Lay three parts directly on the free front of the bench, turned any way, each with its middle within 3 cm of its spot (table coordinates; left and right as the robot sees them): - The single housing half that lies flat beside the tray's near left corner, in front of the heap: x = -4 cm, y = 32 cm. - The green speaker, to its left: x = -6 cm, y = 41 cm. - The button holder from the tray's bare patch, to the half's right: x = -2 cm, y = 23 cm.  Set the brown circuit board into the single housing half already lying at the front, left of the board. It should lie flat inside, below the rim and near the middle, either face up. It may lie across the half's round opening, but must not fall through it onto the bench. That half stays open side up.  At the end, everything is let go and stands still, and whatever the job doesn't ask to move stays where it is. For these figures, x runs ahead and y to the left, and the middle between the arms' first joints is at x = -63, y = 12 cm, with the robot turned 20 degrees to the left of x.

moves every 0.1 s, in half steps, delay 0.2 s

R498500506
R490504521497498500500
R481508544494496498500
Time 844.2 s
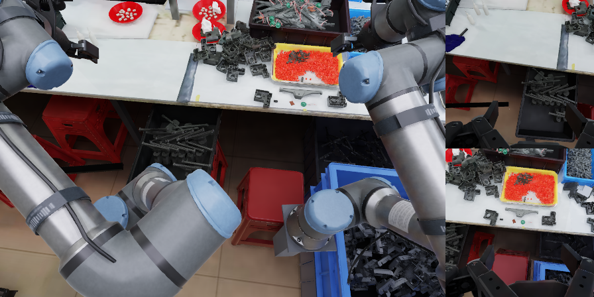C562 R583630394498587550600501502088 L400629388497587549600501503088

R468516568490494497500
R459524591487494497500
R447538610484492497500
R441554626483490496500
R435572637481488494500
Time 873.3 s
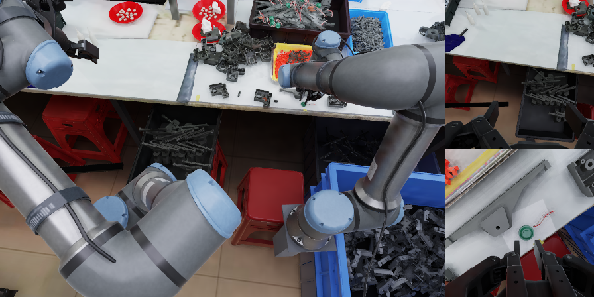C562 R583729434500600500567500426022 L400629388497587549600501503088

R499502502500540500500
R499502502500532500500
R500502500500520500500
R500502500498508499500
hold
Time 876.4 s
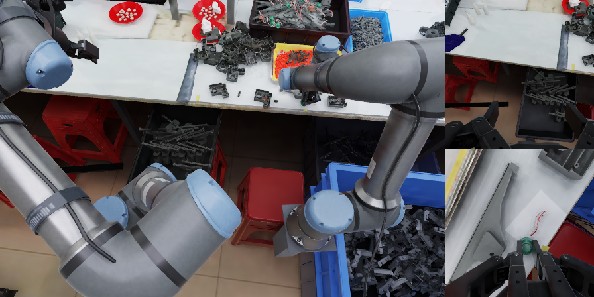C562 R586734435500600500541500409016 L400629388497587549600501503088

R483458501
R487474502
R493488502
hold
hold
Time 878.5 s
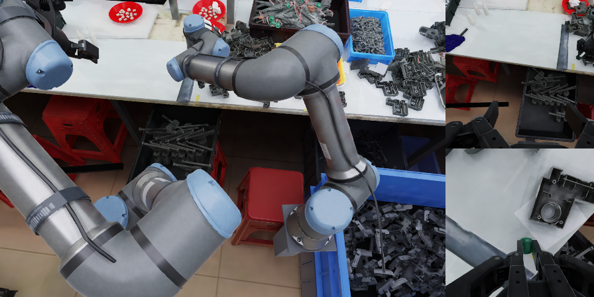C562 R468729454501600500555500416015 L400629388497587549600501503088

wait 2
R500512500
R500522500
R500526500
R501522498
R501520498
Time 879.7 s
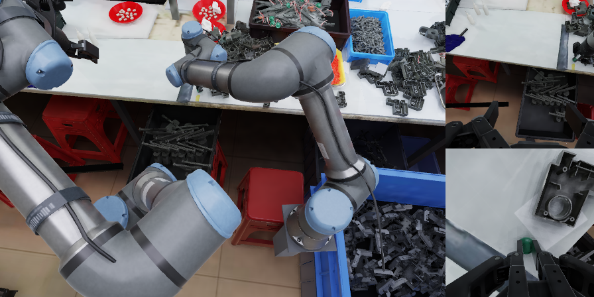C562 R468735454501600500555500416015 L400629388497587549600501503088

R500504500500500500514
R500502500500500500510
R500496500500500500510
R500490500
R501474498500500500509
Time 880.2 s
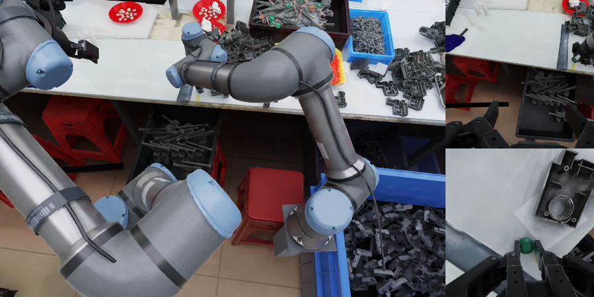C562 R468735454501600500555500416027 L400629388497587549600501503088

R500458500502500501511
R500438500502500501511
R499428502
R499428502
R499436502
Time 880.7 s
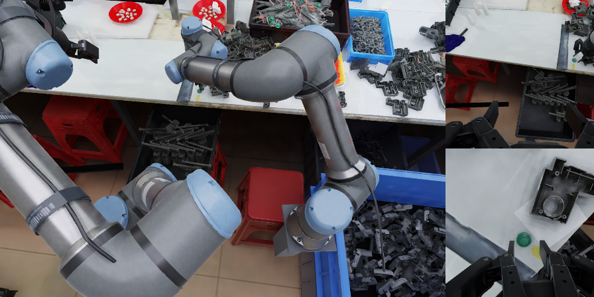C562 R468726454500600500555500416036 L400629388497587549600501503088

R500462500
R499482502
hold
hold
hold
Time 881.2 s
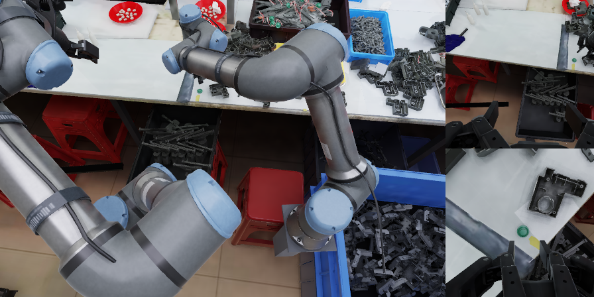C562 R468719454500600501555500416036 L400629388497587549600501503088

hold
hold
hold
hold
hold
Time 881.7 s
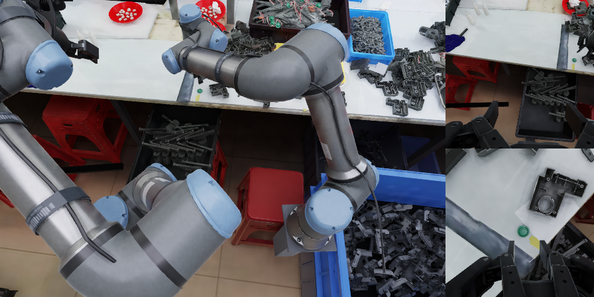C562 R468718454500600501555500416036 L400629388497587549600501503088

hold
hold
hold
hold
hold
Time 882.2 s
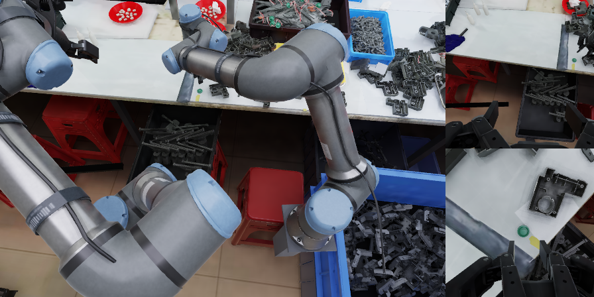C562 R468718454500600501555500416036 L400629388497587549600501503088

done
